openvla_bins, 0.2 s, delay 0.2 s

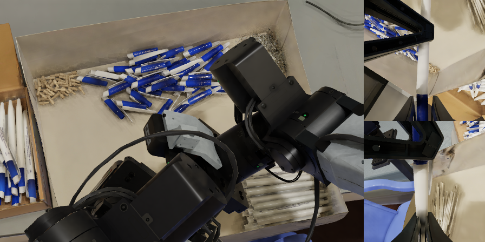R -21 92 715, -78 51 35, -20 -74 65, 8. L -65 71 668, -7 -25 97, -64 75 15, 18. Camera 856, 0 -29 -96

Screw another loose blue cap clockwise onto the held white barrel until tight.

128 128 128 128 128 128 0 128 128 127 126 130 126 109
